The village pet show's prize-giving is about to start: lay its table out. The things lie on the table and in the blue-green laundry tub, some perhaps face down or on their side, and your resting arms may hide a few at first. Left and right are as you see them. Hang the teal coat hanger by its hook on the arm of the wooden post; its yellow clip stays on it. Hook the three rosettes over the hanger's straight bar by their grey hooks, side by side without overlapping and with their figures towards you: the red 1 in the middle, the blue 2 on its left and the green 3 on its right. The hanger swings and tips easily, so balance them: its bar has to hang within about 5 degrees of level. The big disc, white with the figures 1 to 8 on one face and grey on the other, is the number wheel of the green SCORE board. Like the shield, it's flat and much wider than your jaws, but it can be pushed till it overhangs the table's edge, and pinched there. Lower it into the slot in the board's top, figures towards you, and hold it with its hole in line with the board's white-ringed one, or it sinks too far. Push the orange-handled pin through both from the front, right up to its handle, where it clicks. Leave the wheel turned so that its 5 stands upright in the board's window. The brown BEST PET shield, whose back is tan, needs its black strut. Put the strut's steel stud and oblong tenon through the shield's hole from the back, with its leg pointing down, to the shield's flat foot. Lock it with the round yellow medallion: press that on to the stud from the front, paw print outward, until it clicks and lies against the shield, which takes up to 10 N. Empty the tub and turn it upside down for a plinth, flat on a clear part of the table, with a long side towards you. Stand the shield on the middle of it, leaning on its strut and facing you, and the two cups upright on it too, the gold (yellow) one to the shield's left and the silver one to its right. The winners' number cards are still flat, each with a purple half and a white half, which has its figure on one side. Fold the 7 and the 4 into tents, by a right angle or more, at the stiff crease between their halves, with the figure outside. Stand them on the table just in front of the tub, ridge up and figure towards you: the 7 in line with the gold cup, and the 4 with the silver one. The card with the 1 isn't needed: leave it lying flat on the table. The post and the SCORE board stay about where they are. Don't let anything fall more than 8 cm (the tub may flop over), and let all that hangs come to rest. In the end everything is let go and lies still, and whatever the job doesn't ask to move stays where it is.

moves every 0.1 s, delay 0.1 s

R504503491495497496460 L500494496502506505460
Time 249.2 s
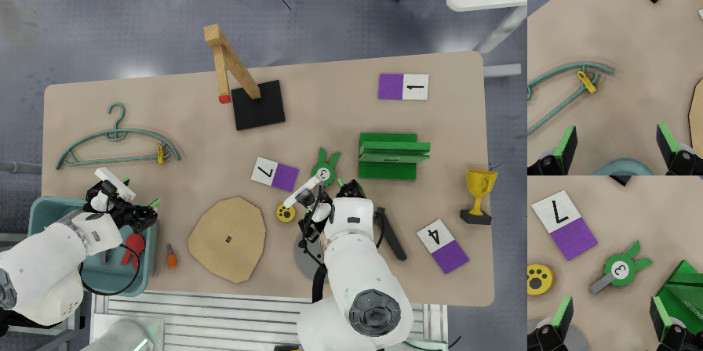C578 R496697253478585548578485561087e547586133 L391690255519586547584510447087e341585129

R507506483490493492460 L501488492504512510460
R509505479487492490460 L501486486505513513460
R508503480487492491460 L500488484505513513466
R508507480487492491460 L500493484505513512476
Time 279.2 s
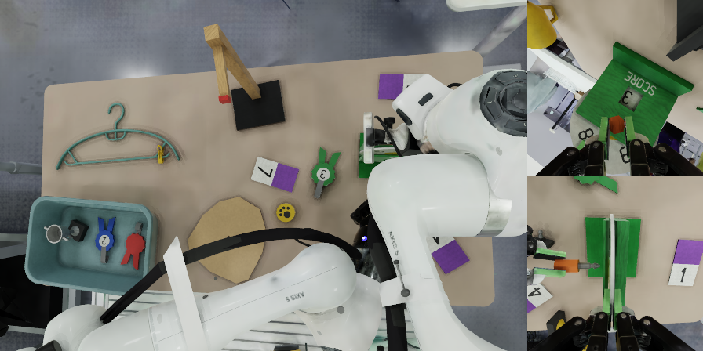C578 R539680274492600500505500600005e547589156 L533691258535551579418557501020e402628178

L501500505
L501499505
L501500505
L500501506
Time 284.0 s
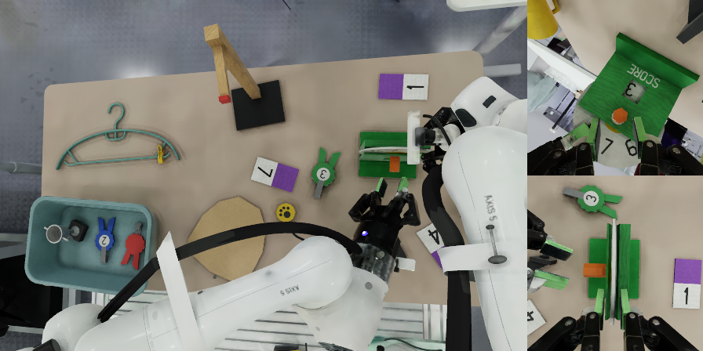C578 R543683273456590502505500600020e549590159 L533688260535551578418557501040e401627178

R501503501500500513500
R502505502500500512500
R503503502500499507500
R499499502
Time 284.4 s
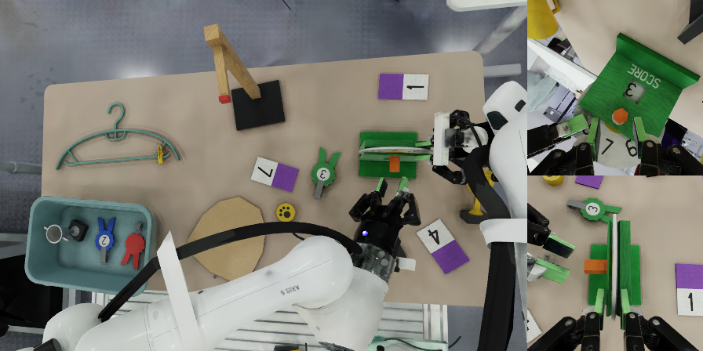C578 R544684273442581502505501600020e549591162 L533688260536551579418557501040e402628178

R498498502
hold
hold
hold
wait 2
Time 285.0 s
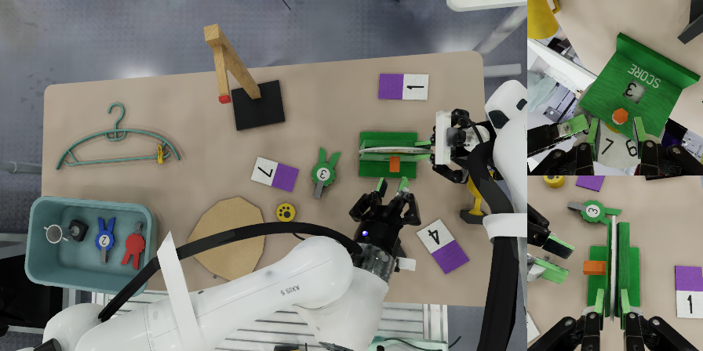C578 R544684273441581502504501600020e549591163 L533688260535551579418557501040e402628178

hold
hold
R499500500500500500480 L485501503497498499494
R500500500500500500480 L471502506494496499494
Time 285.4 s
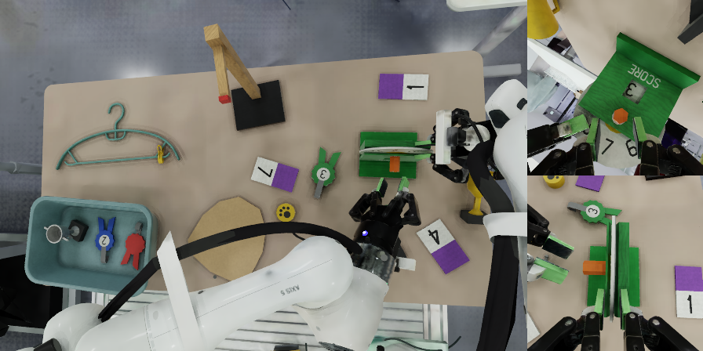C578 R544684274441581502504501600019e549591163 L533688260535551579418557500040e401627178

R500500500500500500483 L460502507492495499494
R500500500500500500493 L475500503494497499500
R500500500500500500495 L476503501495496500500
R500500500500500500495 L472505503493495500500
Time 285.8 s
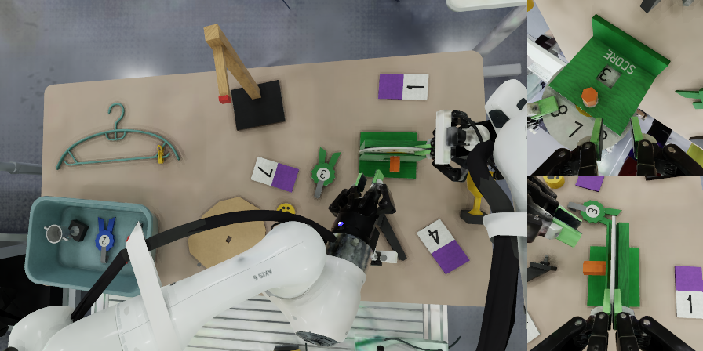C578 R544684274441581502504501600005e549591163 L521689263532557576419558490033e394619180

R500500500500500500495 L461503506492494500500
L474499504495497499500
L476502502495497500500
L472504502494495500500
